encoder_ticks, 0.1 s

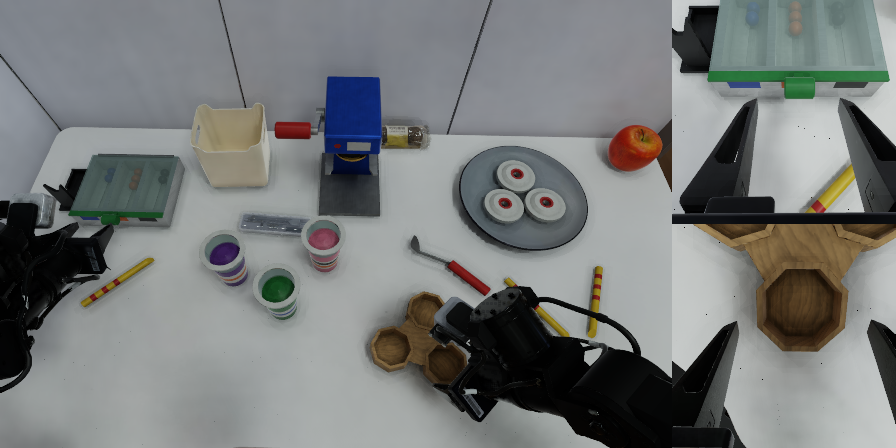R joints 40 84 -43 24 2 -5, 187 -163 52, 28 29 -92, 72 -70 0, 79. L joints 13 93 -25 -40 -12 6, 367 389 86, 87 0 -50, 1 -100 1, 51. Camera 56 0 656, 50 2 -86, 3 -100 0
2508,3008,1562,2326,2075,1995,79,2198,3109,1768,1596,1908,2121,51

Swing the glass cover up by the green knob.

2508,3008,1562,2326,2075,1995,80,2189,3133,1774,1566,1917,2117,50
